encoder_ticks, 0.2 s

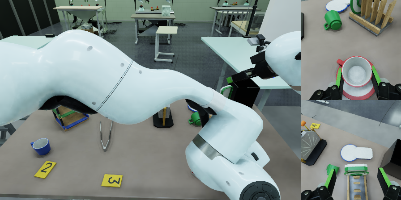R joints 38 -29 -32 -151 27 170 -47, 546 -348 239, 67 36 -65, 47 -88 -1, 85. L joints -43 36 -39 -104 94 116 -119, 326 -247 59, 80 -16 -58, -19 -98 1, 55. Camera -94 1 563, 83 1 -57, 1 -100 1
2479,1723,1682,330,2358,3987,1508,85,1563,2454,1603,870,3118,3372,692,55

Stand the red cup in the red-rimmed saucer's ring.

2479,1723,1682,330,2358,3987,1508,85,1561,2465,1604,874,3126,3370,687,15
